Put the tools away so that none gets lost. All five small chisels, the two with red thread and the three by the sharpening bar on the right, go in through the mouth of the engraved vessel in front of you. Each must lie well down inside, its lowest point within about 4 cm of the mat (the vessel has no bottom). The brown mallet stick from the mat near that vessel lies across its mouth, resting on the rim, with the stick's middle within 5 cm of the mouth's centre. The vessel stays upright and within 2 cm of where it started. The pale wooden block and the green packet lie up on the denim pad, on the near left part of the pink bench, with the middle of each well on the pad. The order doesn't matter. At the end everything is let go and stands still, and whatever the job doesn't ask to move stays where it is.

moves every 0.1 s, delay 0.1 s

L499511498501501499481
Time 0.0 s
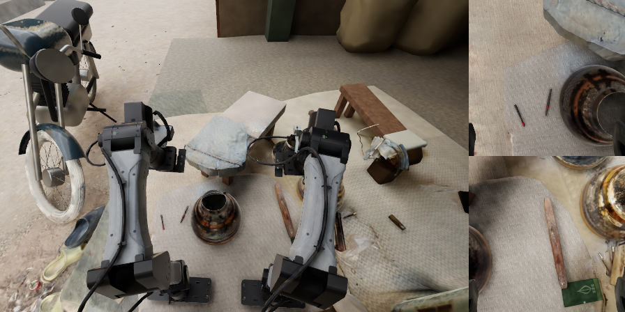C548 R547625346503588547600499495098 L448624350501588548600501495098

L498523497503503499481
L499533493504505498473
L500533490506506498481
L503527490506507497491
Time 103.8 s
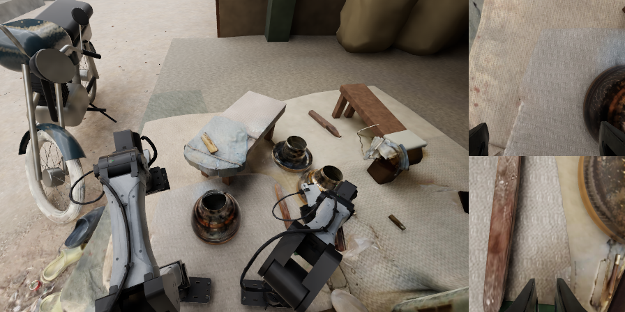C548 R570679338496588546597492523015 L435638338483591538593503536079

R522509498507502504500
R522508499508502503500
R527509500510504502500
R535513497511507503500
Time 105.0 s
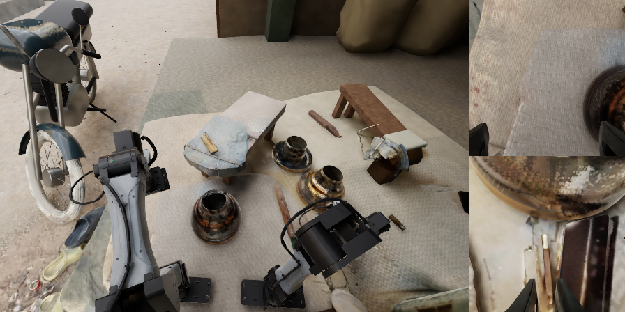C548 R595696335503579562600496501015 L435638338483591538593503536079

R500507500504501503500
R501506500504501503500
R502505500504501502500
R501505499504502502500
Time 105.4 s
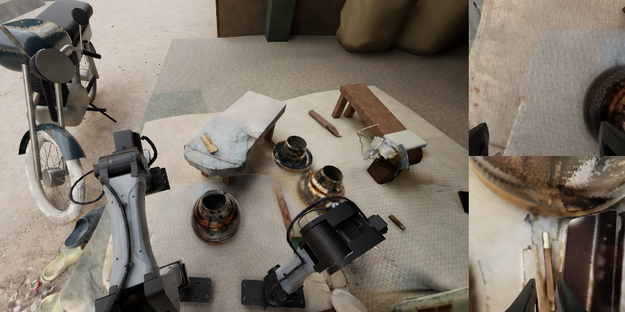C548 R595700335502578562600497500015 L435638338483591538593503536079

R500503500503501502500
R498501501502499501500
hold
R500498501
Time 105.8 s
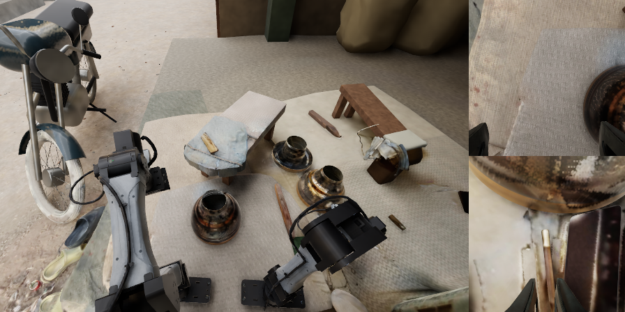C548 R595701335502578562600497500015 L435638338483591538593503536079

R501498500
R501498500
R500498500
R500498501
R500498501
R500498501
R501498500
R501498500
R500498501
R500498501
R500497501
R500498501
R500498501
R500498501
R500498501
R500498501
R500498501
hold
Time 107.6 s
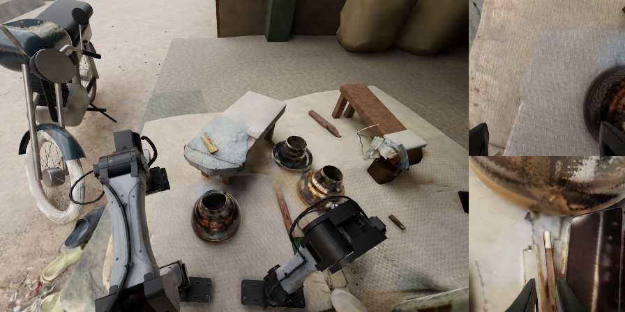C548 R595701335501578563600498500015 L435638338483591538593503536079

hold
R502499499
R502499499
hold
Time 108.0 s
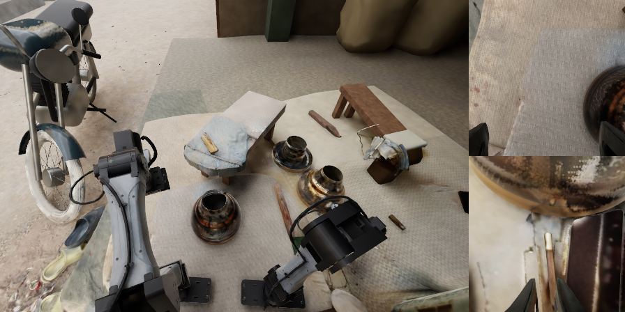C548 R595701336501577564600498500015 L435638338483591538593503536079

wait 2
R501502500500498500500
R501504500500496500500
R501508501501496500500
R503508502
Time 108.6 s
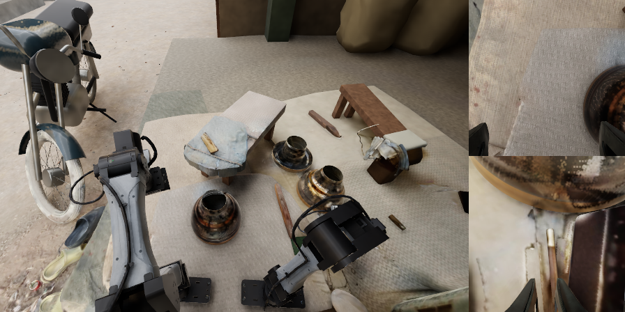C548 R594702335499577564600499502015 L435638338483591538593503536079

R504509503
R504510502
R502509501
R499509500
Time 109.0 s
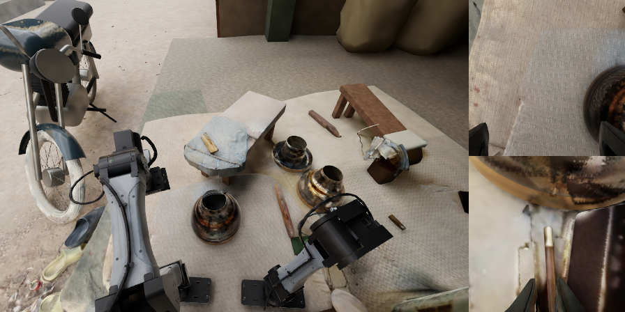C548 R596706336499576565600498504015 L435638338483591538593503536079

R496510497497501501500
R493514493495501503500
R492514492494501503490
R493514492494501503490
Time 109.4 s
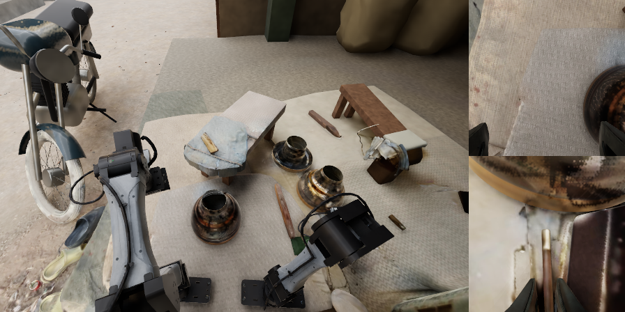C548 R596706336499575566600497504012 L435638338483591538593503536079

R494513492494501503500
R494513492494501502500
R494513492494501502500
R494514492494501502500
R500500497496501500506
R507486501499501497500
R507479501499501497500
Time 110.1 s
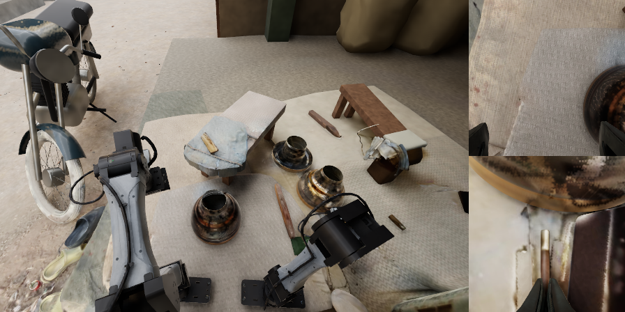C548 R596706336499575566600498504005 L435638338483591538593503536079

R508472502499501496500
R510468504500501494500
R512467505501501494500
R509474504500500495500
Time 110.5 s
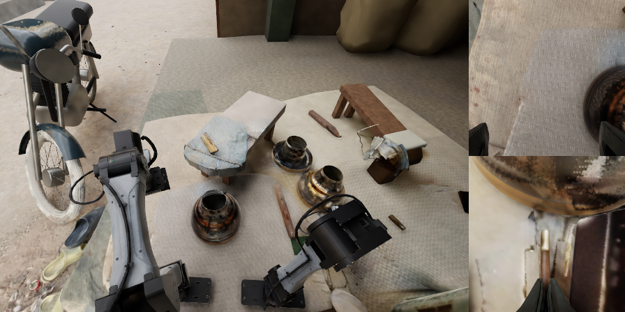C548 R595701336498576565600500504005 L435638338483591538593503536079

R508480504500500495500
R506486503500500496500
R504491501499500497500
R503494501
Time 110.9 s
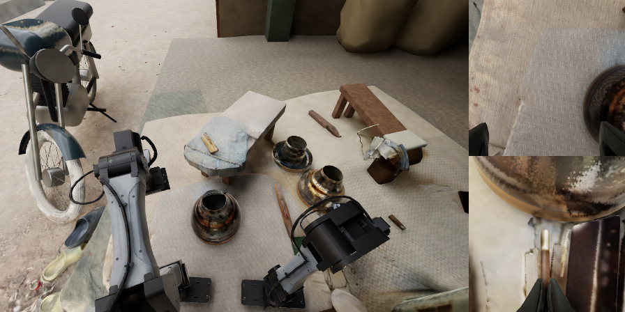C548 R595699336498576565600500504005 L435638338483591538593503536079

R502496501499500498500
R500498500
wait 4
R500498500
R501497500
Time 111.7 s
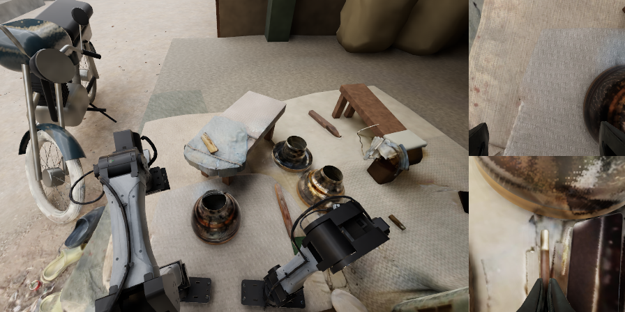C548 R595699335498577564600499504005 L435638338483591538593503536079

R502497500
R501497500
R501496500
R501497500
R501496501
R501496501
R501496501
R501496501
R501496501
R501497500
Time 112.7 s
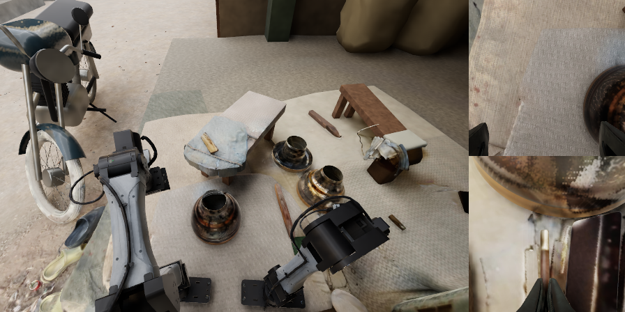C548 R595699335499577564600498504005 L435638338483591538593503536079

hold
hold
hold
R497477502498497497500
R495454503497493493500
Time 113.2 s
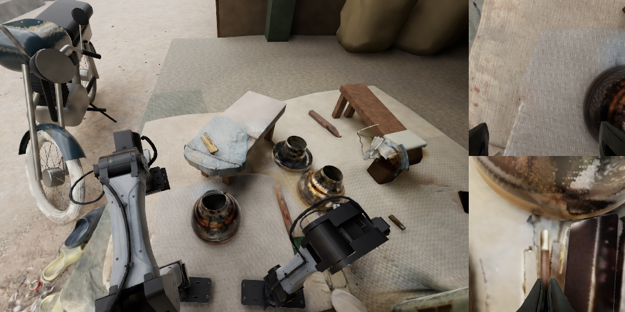C548 R595698335499577564600499504005 L435638338483591538593503536079

R483441506495488489500
R474440509495485487500
R465456507493487491500
R467469505493489493500
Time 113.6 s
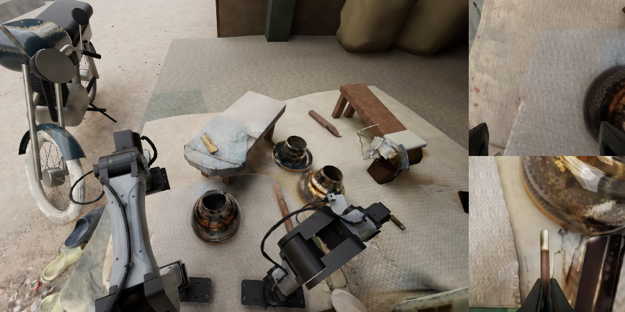C548 R585682335496581558599494515005 L435638338483591538593503536079

R471476504493492495500
R481482503495495496500
R481482504496495496500
R475481504495494497500
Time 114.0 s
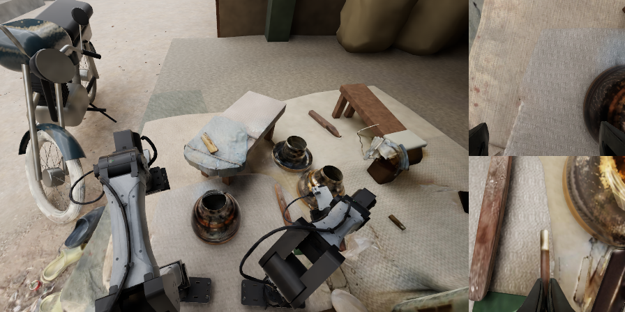C548 R573675335493585552596492527005 L435638338483591538593503536079

R468478505494493497500
R479480505497496496500
R479482505496496496500
R473483504494496498500
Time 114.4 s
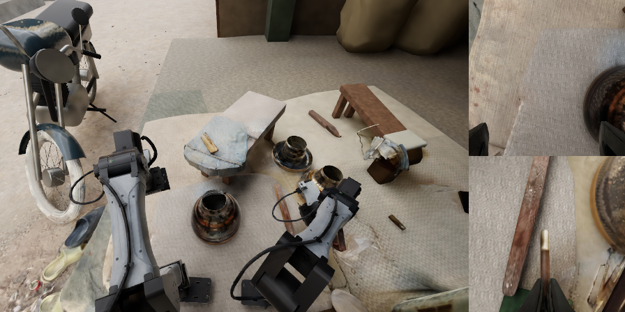C548 R563670336490588547593491537005 L435638338483591538593503536079

R467481505493494498500
R480484505496497498500
R479485504496498497500
R473485503495496497500
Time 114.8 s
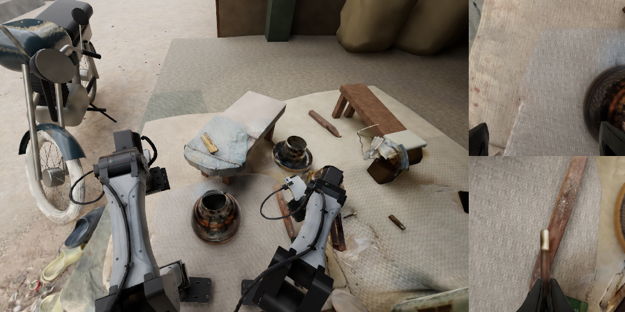C548 R552666336488591540589492546005 L435638338483591538593503536079

R465481504494494497500
R479483505497498497500
R478486505496498498500
R472488504493497498500
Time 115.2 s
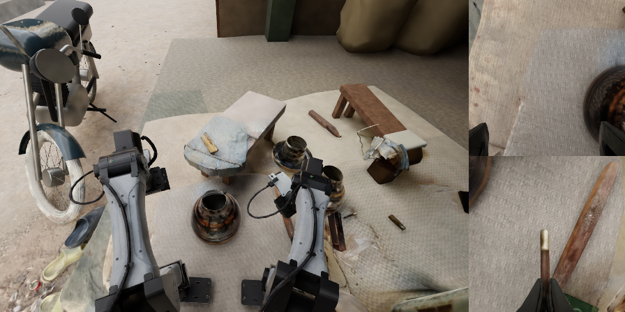C548 R541662336486593534584493555005 L435638338483591538593503536079

R464486506492494497500
R478491507494498498500
R478491505495499497500
R473489504494498497500
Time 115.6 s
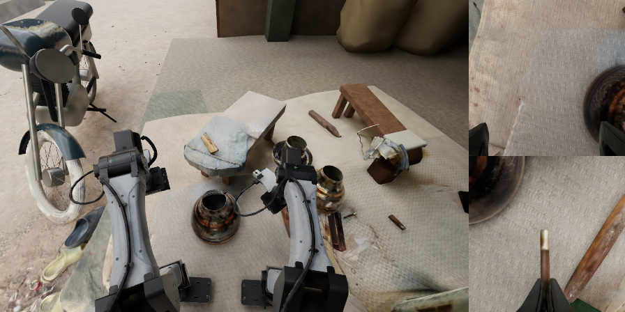C548 R531658337485595526578495563005 L435638338483591538593503536079

R464485505494495497500
R475488506496498497500
R474490506496498496500
R470489505496497496500
